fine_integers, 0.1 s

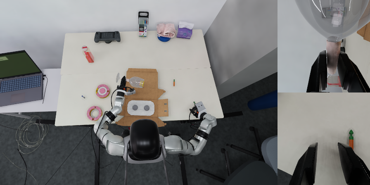R 214 -360 42, 61 27 -75, 40 -92 -1, 29. L 418 104 147, 97 -22 0, 0 0 -100, 14. Camera 34 27 1016, 31 -1 -95, -4 -100 0
21365,-35990,4177,-27461,-5641,-10381,2888,41774,10397,14722,-10964,13753,-13745,1358

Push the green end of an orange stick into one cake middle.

21312,-38357,4448,-27779,-5035,-10651,2816,41777,10412,14727,-10989,13759,-13747,0
